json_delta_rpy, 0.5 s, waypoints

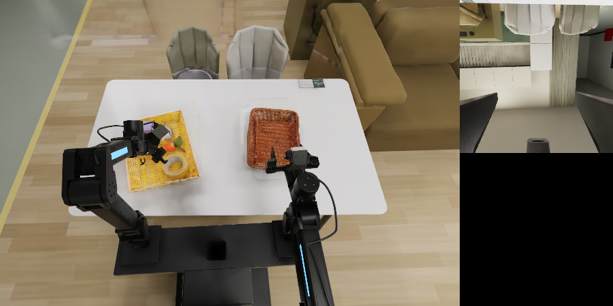R 246 -246 329, 99 6 -10, -6 100 2, 94. L 340 234 196, 45 -17 -88, 66 72 20, 44. Camera -145 -32 1052, 47 -2 -88, -5 -100 0

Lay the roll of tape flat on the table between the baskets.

{"left": {"position": {"x": 36.2, "y": -9.8, "z": -113.1}, "rotation": {"roll": 11.2, "pitch": 26.5, "yaw": -13.2}, "grip": 0.46}}
